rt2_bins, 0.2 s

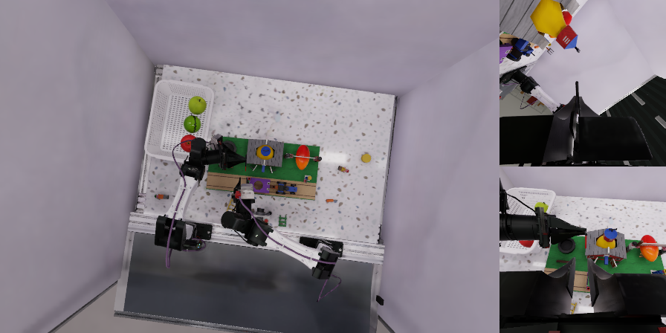R 261 82 249, 94 13 -32, 13 -99 -3, 20. L 345 98 215, 27 -93 -27, 74 2 67, 4. Camera 274 52 1429, 4 1 -100, 13 -99 -1

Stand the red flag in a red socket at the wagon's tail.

0 128 128 129 127 127 128 201 128 128 128 128 128 128 255
